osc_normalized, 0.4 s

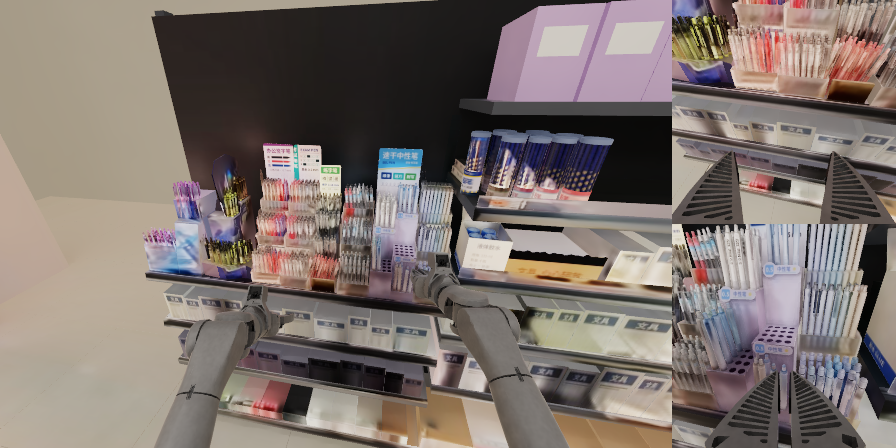R 609 -243 154, 92 0 -39, 0 -100 0, 13. L 533 221 44, 77 -1 -64, -1 -100 0, 119. Base. Camera -108 23 678, 90 -1 -44, -1 -100 0

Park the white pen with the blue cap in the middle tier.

[0.127, -0.009, 0.008, 0.001, 0.012, -0.002, 0.77, 0.000, 0.000, 0.000, 0.000, 0.000, 0.000, -0.98, 0.000, 0.000, 0.000]
